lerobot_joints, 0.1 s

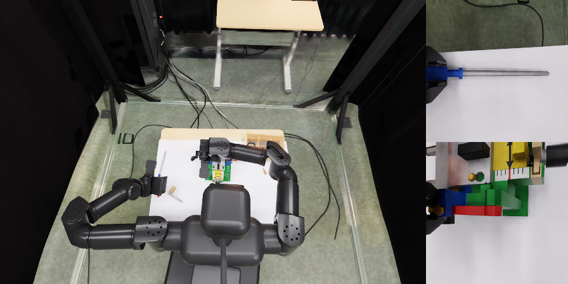R joints -78 -11 92 -87 27 -9 82, 444 77 128, 26 0 -97, 3 100 0, 9. L joints -77 93 -115 -127 98 25 32, 336 358 20, 47 -5 -88, -11 -99 0, 17. Camera -88 36 1337, 46 1 -89, 3 -100 1
{"right_j1.pos": -77.5, "right_j2.pos": -10.8, "right_j3.pos": 91.9, "right_j4.pos": -87.3, "right_j5.pos": 26.6, "right_j6.pos": -9.3, "right_j7.pos": 81.6, "right_grip.pos": 9, "left_j1.pos": -76.9, "left_j2.pos": 93.3, "left_j3.pos": -114.7, "left_j4.pos": -126.6, "left_j5.pos": 98.5, "left_j6.pos": 24.5, "left_j7.pos": 32.0, "left_grip.pos": 17}

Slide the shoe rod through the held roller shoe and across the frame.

{"right_j1.pos": -77.5, "right_j2.pos": -10.8, "right_j3.pos": 91.9, "right_j4.pos": -87.3, "right_j5.pos": 26.6, "right_j6.pos": -9.3, "right_j7.pos": 81.6, "right_grip.pos": 0, "left_j1.pos": -77.8, "left_j2.pos": 95.3, "left_j3.pos": -113.6, "left_j4.pos": -128.8, "left_j5.pos": 98.3, "left_j6.pos": 26.3, "left_j7.pos": 32.6, "left_grip.pos": 0}
